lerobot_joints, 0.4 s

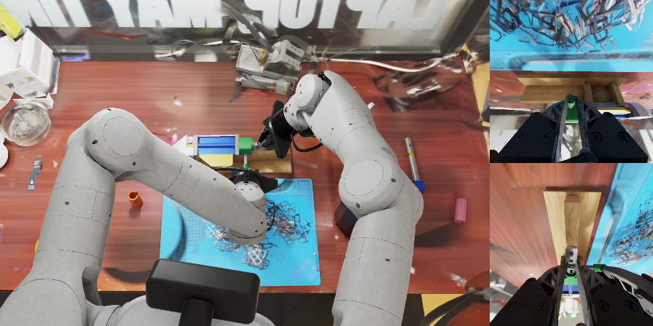R joints -3 -81 -42 -40 -116 5 -59, 525 -8 87, -9 49 -87, -98 -19 0, 16. L joints 1 -84 42 -99 39 39 -66, 454 17 72, 69 13 -71, -20 98 -1, 14. Camera 0 -62 1121, 41 7 -91, 17 -98 0
{"right_j1.pos": -2.8, "right_j2.pos": -81.1, "right_j3.pos": -42.4, "right_j4.pos": -39.7, "right_j5.pos": -115.6, "right_j6.pos": 4.8, "right_j7.pos": -59.2, "right_grip.pos": 19, "left_j1.pos": 1.0, "left_j2.pos": -83.7, "left_j3.pos": 41.7, "left_j4.pos": -99.1, "left_j5.pos": 39.1, "left_j6.pos": 39.2, "left_j7.pos": -66.4, "left_grip.pos": 17}

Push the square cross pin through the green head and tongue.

{"right_j1.pos": -2.8, "right_j2.pos": -81.1, "right_j3.pos": -42.4, "right_j4.pos": -39.7, "right_j5.pos": -115.6, "right_j6.pos": 4.8, "right_j7.pos": -59.2, "right_grip.pos": 0, "left_j1.pos": 1.9, "left_j2.pos": -82.6, "left_j3.pos": 40.9, "left_j4.pos": -98.7, "left_j5.pos": 40.9, "left_j6.pos": 38.8, "left_j7.pos": -66.6, "left_grip.pos": 0}
